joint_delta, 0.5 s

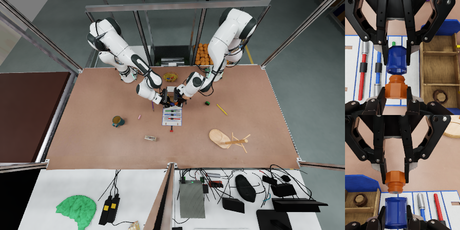R joints 28 23 21 -119 78 159 -113, 430 8 143, 3 71 -71, 100 -4 0, 32. L joints -40 15 -4 -122 -25 148 67, 431 68 158, -2 -34 -94, -100 3 1, 32. Camera 859 38 1039, -33 -2 -94, 0 100 -2

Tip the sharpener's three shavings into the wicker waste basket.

R509498496501488506520468 L494508503507509501487468
